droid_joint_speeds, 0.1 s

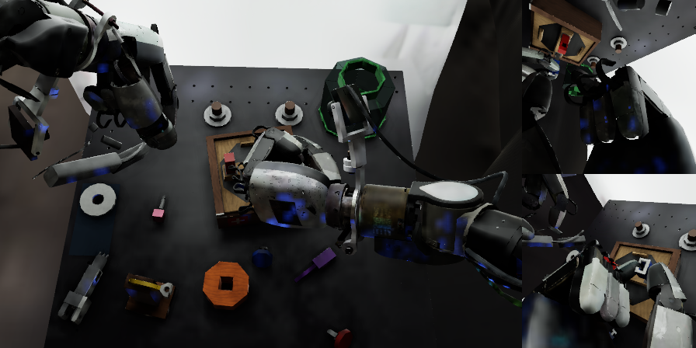R joints -31 -73 70 -66 32 -93, 517 -49 96, 58 7 -81, 14 -99 2, 11, tips 41 88 64, 42 51 69, 23 74 2, 36 73 -13, 47 71 -29. L joints -4 -74 90 5 53 25, 500 87 173, -35 -71 -61, 84 6 -55, 23, tips 34 -96 76, 32 -45 78, 25 -73 17, 41 -70 5, 56 -67 -8. Camera 165 -14 701, 46 -1 -89, -2 -100 0

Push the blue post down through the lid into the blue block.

[-0.05, -0.03, 0.04, 0.05, 0.02, -0.05, 1.00, 0.000, 0.000, 0.000, 0.000, 0.000, 0.000, 0.000, 0.000, 0.000, 0.000, 0.000, 0.000, 0.000, 0.000, 0.000, 0.00, 0.00, 0.00, 0.00, 0.00, 0.00, 0.72, 0.000, 0.000, 0.000, 0.000, 0.000, 0.000, 0.000, 0.000, 0.000, 0.000, 0.000, 0.000, 0.000, 0.000, 0.000]
